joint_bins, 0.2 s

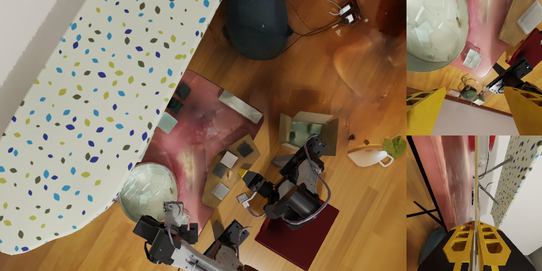R joints 93 126 11 83 86 -61, 153 -21 37, 99 12 -4, 3 5 100, 2. L joints 16 77 68 -85 3 63, 189 280 157, -5 -6 -100, -72 -69 8, 93. Camera 272 81 1304, 6 -8 -99, -72 -69 1

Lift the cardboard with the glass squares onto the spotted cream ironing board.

128 128 128 128 128 128 0 131 128 128 128 128 130 253
